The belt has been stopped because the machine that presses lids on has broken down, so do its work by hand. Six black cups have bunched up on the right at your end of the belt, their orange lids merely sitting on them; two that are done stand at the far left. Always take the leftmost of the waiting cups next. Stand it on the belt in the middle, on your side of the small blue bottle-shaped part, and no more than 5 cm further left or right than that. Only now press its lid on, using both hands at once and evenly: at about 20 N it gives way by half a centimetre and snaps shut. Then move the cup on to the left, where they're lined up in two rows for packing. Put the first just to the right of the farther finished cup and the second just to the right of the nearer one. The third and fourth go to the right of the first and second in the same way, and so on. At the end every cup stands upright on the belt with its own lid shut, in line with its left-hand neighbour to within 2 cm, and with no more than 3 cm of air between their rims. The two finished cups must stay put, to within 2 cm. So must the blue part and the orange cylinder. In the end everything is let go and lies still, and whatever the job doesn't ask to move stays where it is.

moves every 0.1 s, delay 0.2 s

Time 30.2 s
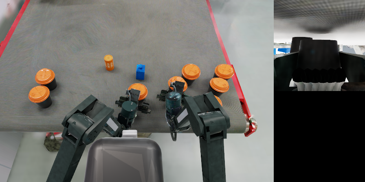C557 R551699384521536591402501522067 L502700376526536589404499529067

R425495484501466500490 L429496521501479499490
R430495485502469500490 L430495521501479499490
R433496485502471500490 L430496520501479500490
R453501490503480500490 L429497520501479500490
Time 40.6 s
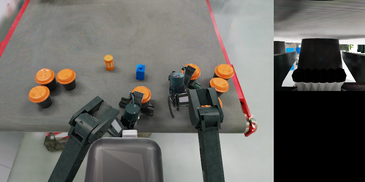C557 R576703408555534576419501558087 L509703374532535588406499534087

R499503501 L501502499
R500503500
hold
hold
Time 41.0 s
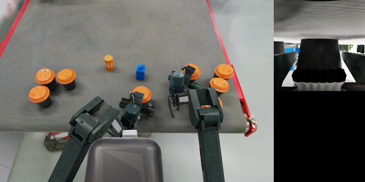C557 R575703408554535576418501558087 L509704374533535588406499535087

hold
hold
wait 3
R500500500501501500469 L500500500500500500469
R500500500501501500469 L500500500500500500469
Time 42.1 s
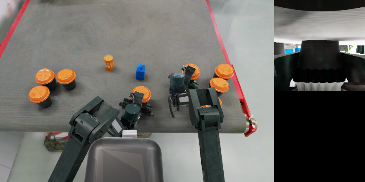C557 R576704408554535576418501557066 L509704374533535588406499535067

L500500500
L499501499
R498493500 L498495499
R497486501500499500490 L498489499
R483481496501492500490 L486483501501498500490
R470477493503486500490 L474478504503496498490
R449483485504477500490 L452484505503492498490
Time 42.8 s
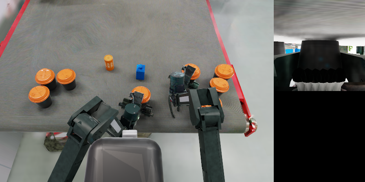C557 R575703407553536577417502556066 L508703373533536587406499535067

R436488478503471500490 L438489505502490498490
R429491474503469499490 L430492505502489499490
R429490473503468500490 L430492504503489499490
R429489472503468500490 L431492503503489499490
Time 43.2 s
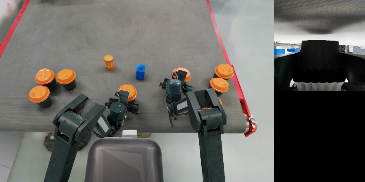C557 R557700398530537588405501531066 L489700373523537590403499525067

R430489471503469500490 L431492504503490499490
R430490470503469500490 L430491504503490499490
R430491469503468500490 L430492503503490500490
R439493473503472501490 L431494502502489500490
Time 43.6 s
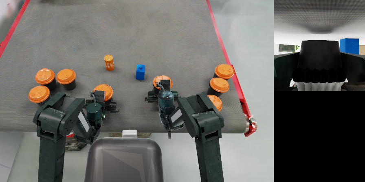C557 R531700385493537593400501493066 L460700373509536593401499510067

R447494477504477501490 L431496502501489500490
R469501487503486501490 L432495502502490500490
R485509494502493501490 L433495502502490500490
R497511498 L451498503503493500490
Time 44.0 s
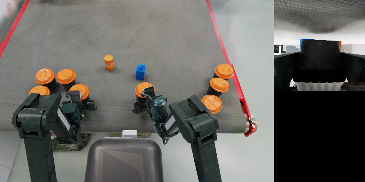C557 R510700375464536586408500462066 L432700373494537593400499494067

R498506500501499500490 L467503503503495500490
R498500501 L487509501
L495510501
L499505501501500500490
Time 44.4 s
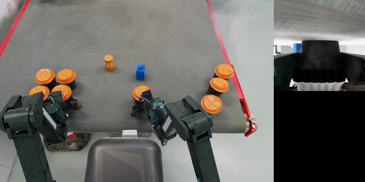C557 R508704374462535585409500459066 L414702373485536592401499484067

L499500501
hold
hold
hold
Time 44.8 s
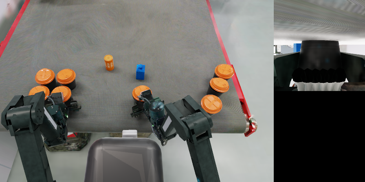C557 R508704374461535585409500459066 L413704374485535593401499484067

hold
R499500499500499500522 L499500500500499500522
R499500499500500500522 L500500500500499500522
R500499500500500500514 L500500500500499500515
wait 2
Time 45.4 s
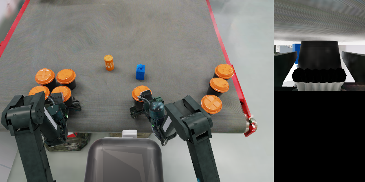C557 R507704374461535585409500458086 L414704374485535592401499484086

hold
hold
R503496496501501500500 L500496496
R504492492502501501500 L501492491502500500500
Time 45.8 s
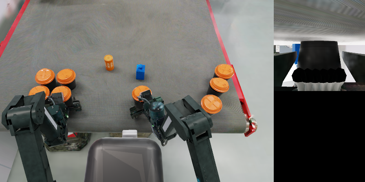C557 R507704374461535585409500458087 L414704374485535592401499484087

R510485480 L503488478501500500500
R514480468 L505485468
R512483473501500500500 L503476473499500500500
R508489483499500500500 L502468481498500499500
